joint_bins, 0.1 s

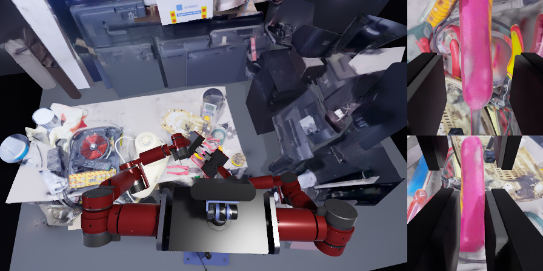R joints 141 -97 -20 72 -11 -54 -112, 415 37 172, 71 47 -53, 69 -61 39, 12. L joints -122 -93 158 -83 -25 73 64, 449 82 176, 19 -37 -91, -69 60 -39, 34. Camera -85 47 1392, 46 1 -89, 3 -100 1

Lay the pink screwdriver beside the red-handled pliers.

128 128 128 128 128 128 128 0 128 128 128 128 128 128 128 89
